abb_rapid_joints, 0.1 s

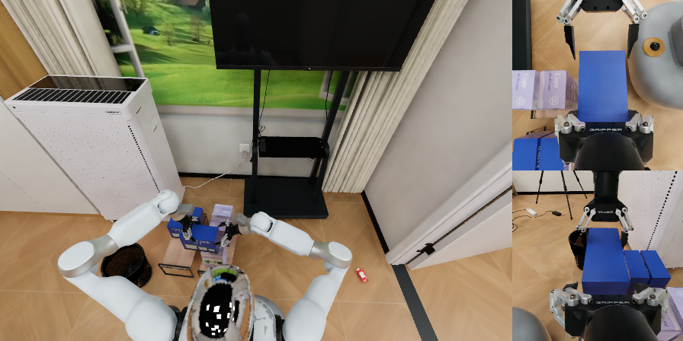R joints 6 56 -52 100 56 -35 -27, 439 155 521, 4 78 -62, 100 -4 0, 102. L joints -43 -25 82 -97 -29 23 74, 445 256 511, -2 -30 -96, -100 6 0, 83. Camera -103 -58 1593, 70 2 -72, 6 -100 3
T_ROB_R: MoveAbsJ [5.6,56.4,-51.7,100.3,56.3,-35.0,-27.1], vmax, fine, tool0;
T_ROB_R: g_MoveTo 101.7;
T_ROB_L: MoveAbsJ [-43.2,-25.1,81.8,-97.3,-28.7,23.4,74.4], vmax, fine, tool0;
T_ROB_L: g_MoveTo 83.0;

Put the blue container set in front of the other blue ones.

T_ROB_R: g_MoveTo 101.8;
T_ROB_L: MoveAbsJ [-45.1,-22.9,84.3,-94.1,-27.9,18.7,76.3], vmax, fine, tool0;
T_ROB_L: g_MoveTo 42.0;
